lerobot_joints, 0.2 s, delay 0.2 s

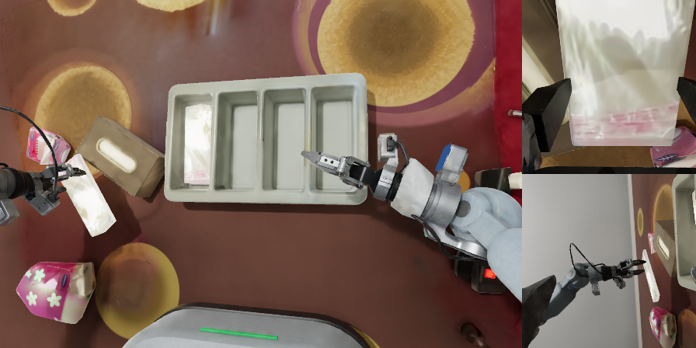R joints -32 28 -55 79 119 -24 -57, 380 -140 297, 34 94 -5, 0 -5 -100, 101. L joints 2 -15 78 -83 42 -25 27, 350 484 134, 10 -4 -99, -54 83 -9, 74. Camera 294 -199 901, 9 23 -97, 2 -97 -23
{"right_j1.pos": -31.7, "right_j2.pos": 28.2, "right_j3.pos": -54.6, "right_j4.pos": 78.7, "right_j5.pos": 118.8, "right_j6.pos": -23.9, "right_j7.pos": -57.1, "right_grip.pos": 99, "left_j1.pos": 1.7, "left_j2.pos": -15.0, "left_j3.pos": 78.4, "left_j4.pos": -83.3, "left_j5.pos": 42.2, "left_j6.pos": -25.3, "left_j7.pos": 27.4, "left_grip.pos": 73}

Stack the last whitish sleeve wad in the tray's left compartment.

{"right_j1.pos": -31.7, "right_j2.pos": 28.2, "right_j3.pos": -54.6, "right_j4.pos": 78.7, "right_j5.pos": 118.8, "right_j6.pos": -23.9, "right_j7.pos": -57.1, "right_grip.pos": 100, "left_j1.pos": 3.7, "left_j2.pos": -14.8, "left_j3.pos": 74.5, "left_j4.pos": -91.6, "left_j5.pos": 14.0, "left_j6.pos": -1.0, "left_j7.pos": 36.5, "left_grip.pos": 32}
